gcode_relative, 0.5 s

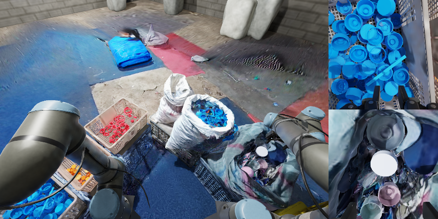R 378 -616 801, 0 0 -100, -43 -90 0, 87. L 56 792 770, 1 -1 -100, 82 -58 2, 28. Camera -91 61 1606, 67 3 -74, 5 -100 1

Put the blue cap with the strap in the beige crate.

T1 G91 G1 X0.0 Y0.0 Z0.0 A0.0 B0.0 C0.0 S87.6
T2 G91 G1 X99.6 Y-105.6 Z23.1 A-0.4 B-0.8 C-8.3 S28.2
